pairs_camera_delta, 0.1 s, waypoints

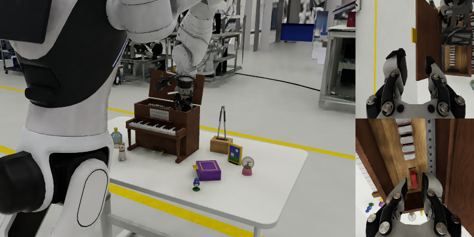R 17 -29 1352, -8 86 49, 63 -34 70, 25. L -85 -264 1394, 79 60 14, -44 71 -55, 33. Camera 565, 0 -95 -31

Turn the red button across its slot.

R: position x=+0 y=+5 z=+2 rotation rx=-0.1 ry=-0.2 rz=-0.3 grip=-23 | L: position x=+0 y=+0 z=+0 rotation rx=-0.3 ry=-0.3 rz=+0.7 grip=+1
